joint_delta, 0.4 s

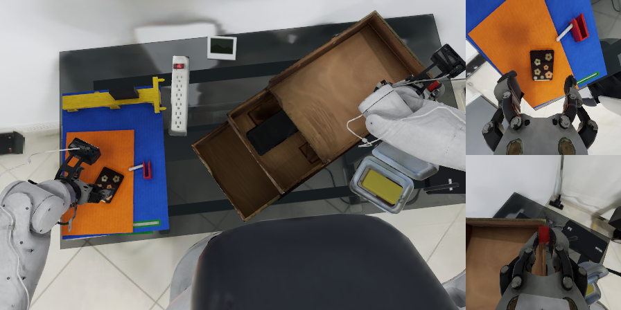R joints 18 -35 -43 -97 110 55 -75, 478 -497 212, 40 -75 -53, -87 -49 4, 20. L joints 96 -39 -91 -107 40 -20 -66, 346 376 103, 29 -18 -94, -52 -85 0, 86. Camera 185 28 1056, 20 -2 -98, -11 -99 0

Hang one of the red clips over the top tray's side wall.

R514449424528513445532480 L500500500500500500500501
